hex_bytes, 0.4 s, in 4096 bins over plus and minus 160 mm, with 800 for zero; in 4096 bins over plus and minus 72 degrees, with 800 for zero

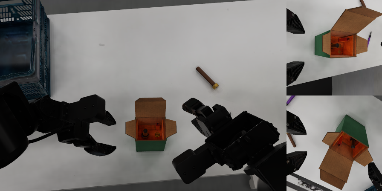R 124 736 264, -25 81 53, -52 -58 63, 34. L -87 808 230, 57 82 3, 4 1 -100, 60. Camera 905, 0 92 39, 100 0 0

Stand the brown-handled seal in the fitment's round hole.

5626D18E16F0894B62946800800800800800800695
